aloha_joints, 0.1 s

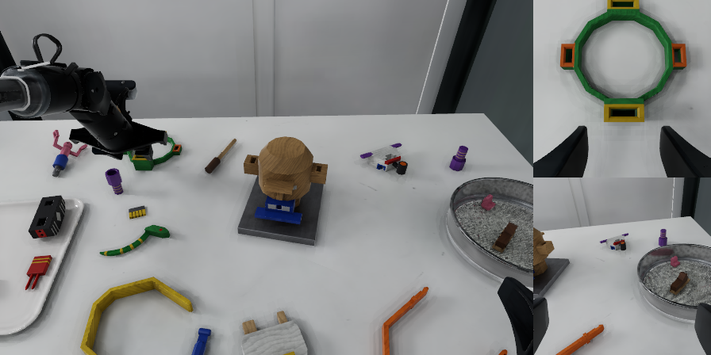R joints 4 0 -1 -5 20 14, 176 -293 172, 97 1 -25, -3 -99 -13, 100. L joints -6 131 -104 1 36 -4, 565 236 58, 50 -2 -87, -4 -100 0, 51. Camera -2 -21 470, 76 1 -65, 0 -100 -1
[-0.108, 2.288, -1.811, 0.013, 0.633, -0.075, 0.51, 0.073, -0.006, -0.016, -0.087, 0.354, 0.238, 1.00]

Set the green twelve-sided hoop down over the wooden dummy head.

[-0.109, 2.292, -1.815, 0.014, 0.631, -0.076, 0.51, 0.073, -0.006, -0.016, -0.087, 0.354, 0.238, 1.00]
